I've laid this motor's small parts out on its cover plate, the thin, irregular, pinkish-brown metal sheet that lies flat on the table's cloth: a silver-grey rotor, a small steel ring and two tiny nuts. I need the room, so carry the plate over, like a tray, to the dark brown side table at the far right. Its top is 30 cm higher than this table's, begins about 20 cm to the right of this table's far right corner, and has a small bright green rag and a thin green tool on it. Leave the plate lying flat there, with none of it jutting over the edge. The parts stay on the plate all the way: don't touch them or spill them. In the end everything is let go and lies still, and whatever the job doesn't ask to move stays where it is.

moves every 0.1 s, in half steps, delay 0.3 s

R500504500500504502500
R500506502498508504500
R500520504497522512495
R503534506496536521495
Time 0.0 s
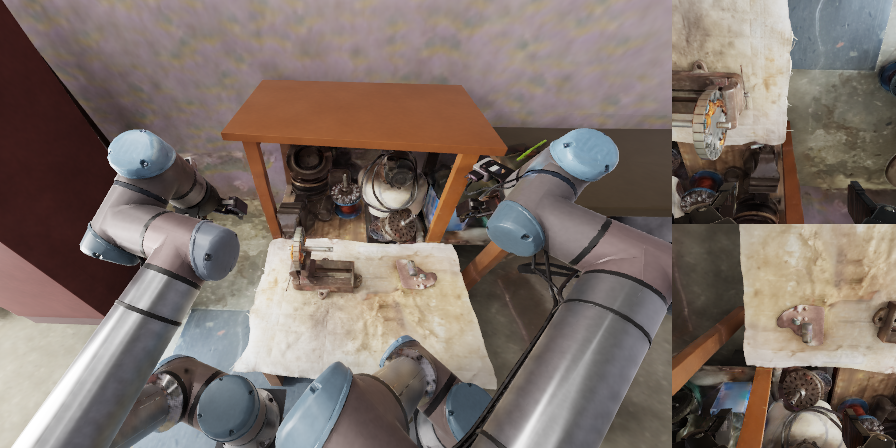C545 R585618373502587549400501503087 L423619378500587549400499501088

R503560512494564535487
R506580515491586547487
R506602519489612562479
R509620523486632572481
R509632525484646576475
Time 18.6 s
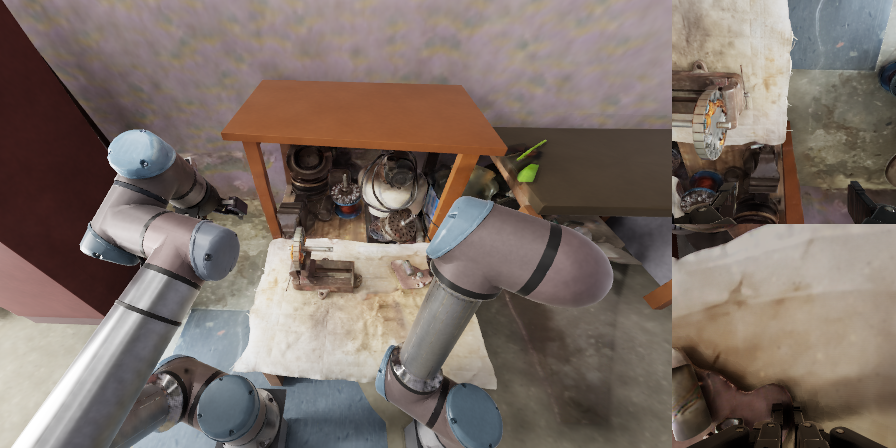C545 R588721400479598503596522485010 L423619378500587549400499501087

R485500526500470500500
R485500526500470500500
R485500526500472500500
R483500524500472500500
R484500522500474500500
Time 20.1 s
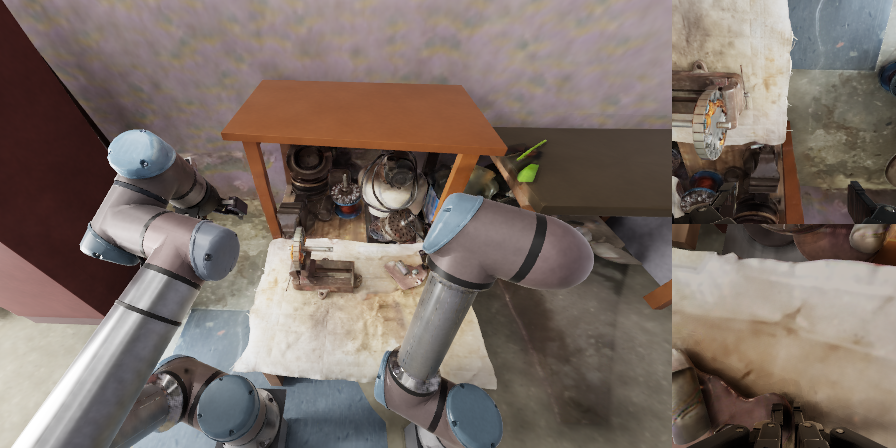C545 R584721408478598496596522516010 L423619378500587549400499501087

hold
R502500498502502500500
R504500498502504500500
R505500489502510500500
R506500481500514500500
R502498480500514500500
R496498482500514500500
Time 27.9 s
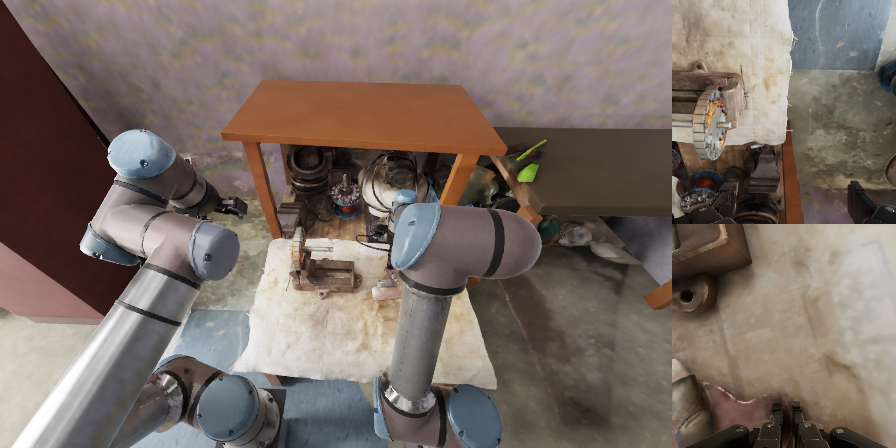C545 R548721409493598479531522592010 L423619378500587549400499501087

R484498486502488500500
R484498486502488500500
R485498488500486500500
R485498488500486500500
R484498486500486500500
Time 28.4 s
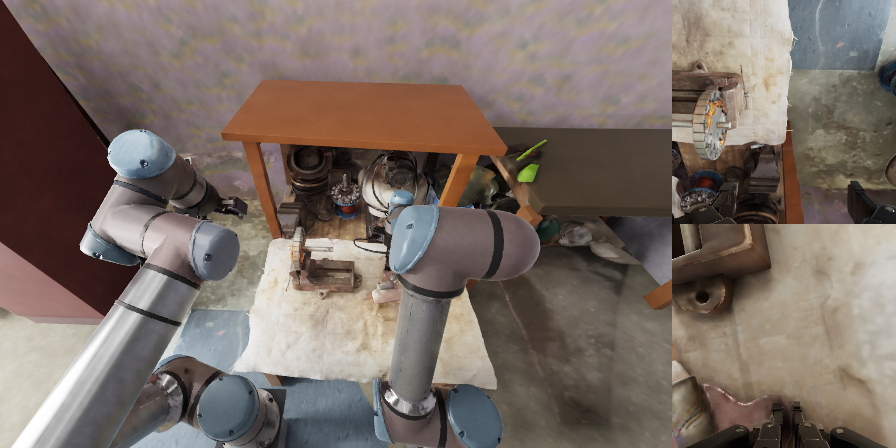C545 R546721407494598479525522594010 L423619378500587549400499501087

R488498487500490500500
R491498489500492500500
R493498493
R495498494
R498498496
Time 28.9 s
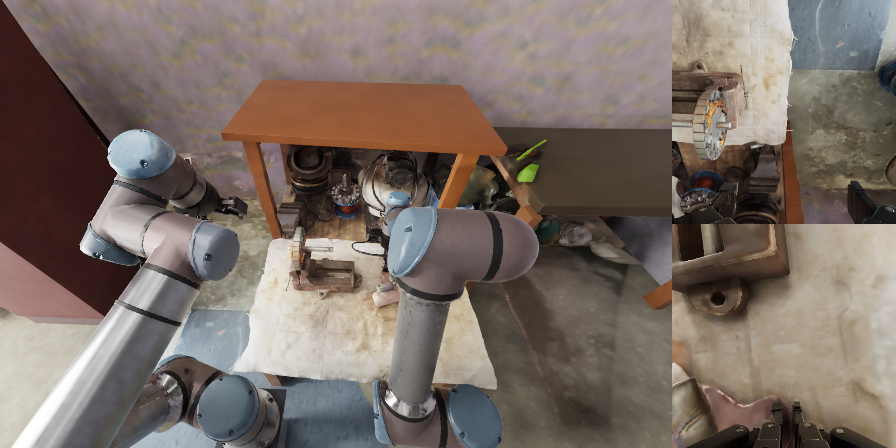C545 R544721406496598478518522596010 L423619378500587549400499501087

hold
hold
hold
hold
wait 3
R500502504
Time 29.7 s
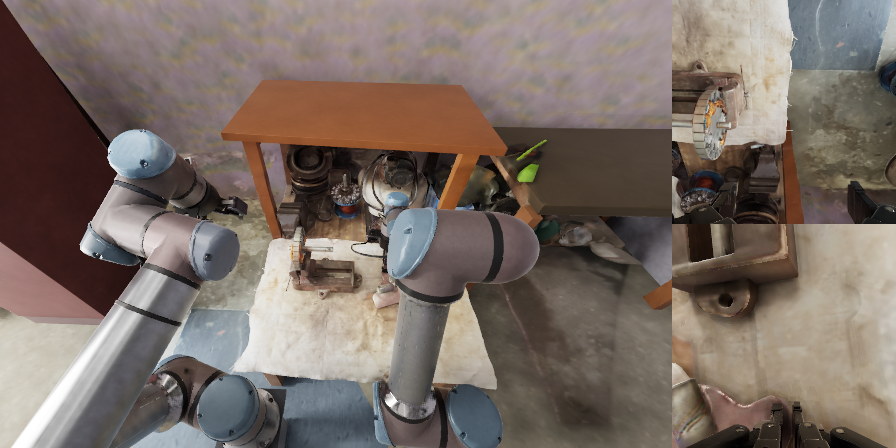C545 R543720405496598479517522596010 L423619378500587549400499501087

R500502504
R501502506
R501502508
R501504508
R501504506
R500504504
R500504502
R500504502
R500504502
R500504502
hold
R500504500
R500500500
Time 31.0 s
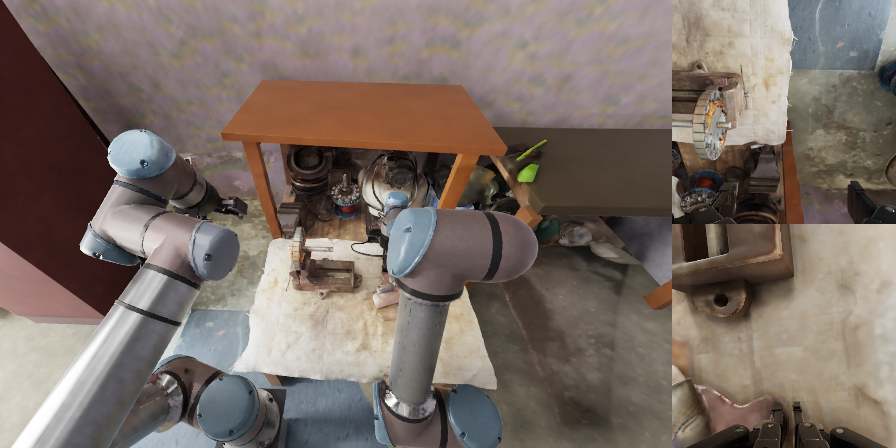C545 R543721406496598479517522596010 L423619378500587549400499501087

hold
R500498500
R500496498
R500494498
R500494498
R506496497500498500500
R515498494500494500500
R521500492500492500500
R519500492500494500500
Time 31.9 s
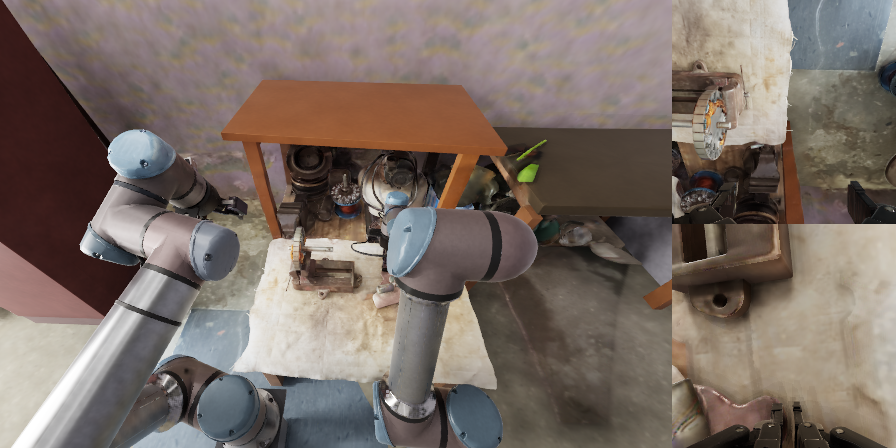C545 R543721406496598478517522596010 L423619378500587549400499501087

R515498492
R509498493
R506498495
R504498496
R502498496
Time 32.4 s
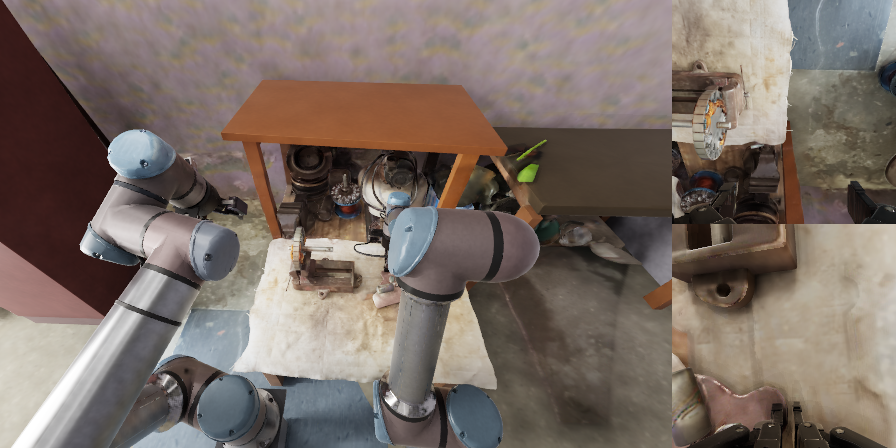C545 R545721406497598478514522597010 L423619378500587549400499501087

R502498496
R502498496
R502498496
R502498496
R502498496
R502498496
R502498496
R502498496
R502498496
R502498496
R502498496
R502498496
R502498496
R502498496
R502498496
R502496496
R502496496
R502496496
R502496496
R500496498
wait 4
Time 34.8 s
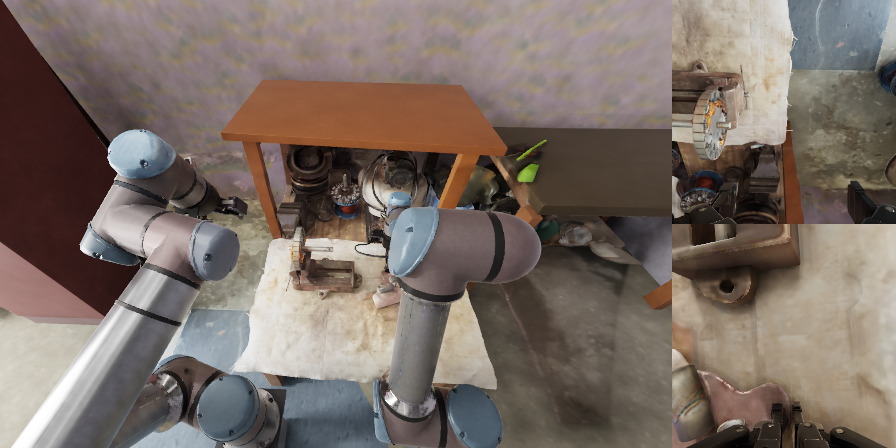C545 R546721405497598478514522596010 L423619378500587549400499501087

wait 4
R500500498
hold
R500502496
R500502496
R499502494
R498500496500498500500
R498500496
R497500494500496500500
R495500494
R495500494500496500500
R495500494500496500500
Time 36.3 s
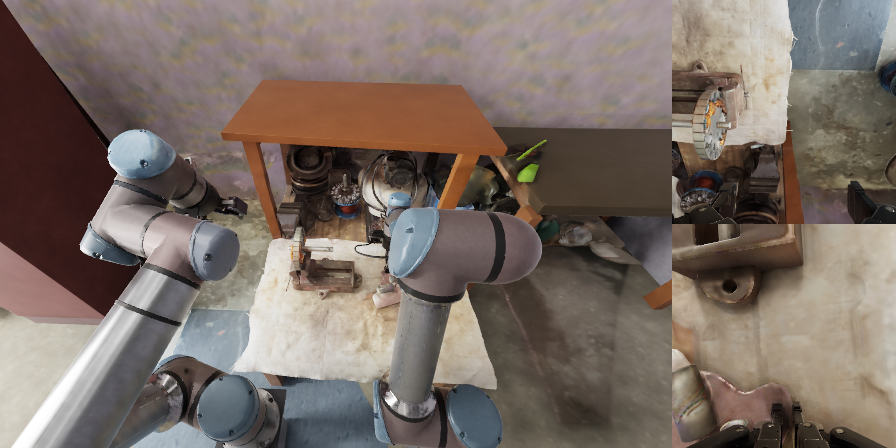C545 R545721404497598478514522597010 L423619378500587549400499501087

R495500494
R497498494500494500500
R497498494
R498498496
R496500496500496500500
